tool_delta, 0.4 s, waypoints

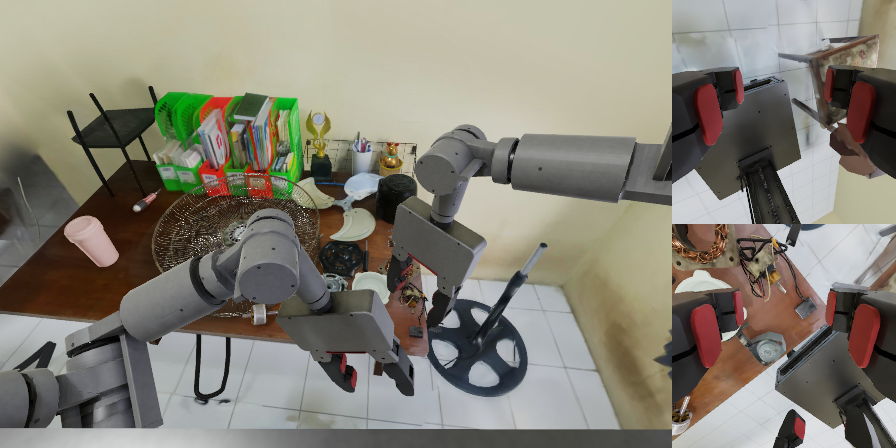R 196 704 447, 0 100 2, 66 1 -75, 106. L 85 710 253, 39 92 -10, 89 -40 -23, 106. Base. Camera 799, 0 70 72, 100 0 0

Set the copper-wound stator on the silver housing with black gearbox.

R500500500 L500500500500500500500 B518494506
